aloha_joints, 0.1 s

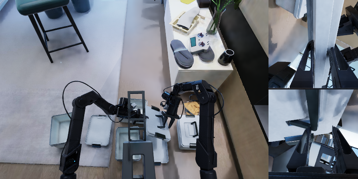R joints 35 78 -84 62 -1 21, 233 -194 291, -67 30 -68, -12 -95 -30, 33. L joints -54 96 -64 -20 -18 -32, 277 -66 295, -11 -93 -36, 30 -37 88, 19. Camera -119 7 1291, 53 0 -85, -3 -100 -2
[-0.934, 1.681, -1.123, -0.341, -0.322, -0.563, 0.20, 0.609, 1.360, -1.474, 1.084, -0.011, 0.362, 0.36]

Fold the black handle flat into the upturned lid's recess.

[-0.934, 1.681, -1.123, -0.341, -0.322, -0.563, 0.00, 0.606, 1.370, -1.448, 1.050, -0.022, 0.363, 0.36]
